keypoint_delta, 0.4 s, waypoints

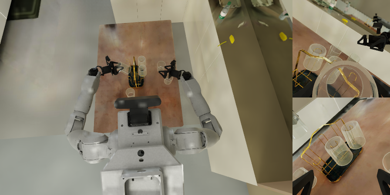R 132 1182 644, -82 31 48, 57 44 69, 89. L -209 1124 646, 92 16 37, 40 -46 -79, 71. Camera 1410, 0 95 32, 100 1 0

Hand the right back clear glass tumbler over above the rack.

R513515549537614503575543509 L511469589469618488473559479
